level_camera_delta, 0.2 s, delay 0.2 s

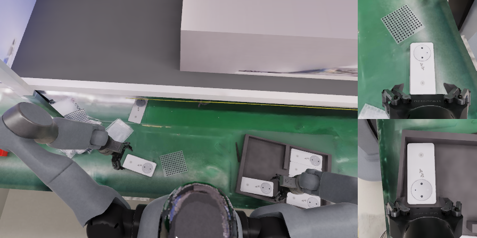R 457 1255 145, -21 98 4, 18 0 98, 82. L -242 1214 279, 29 95 -9, -32 1 -95, 93. Camera 1279, 0 92 38, 100 -1 0

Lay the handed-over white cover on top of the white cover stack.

R502504500500500500499 L500500500500500500501
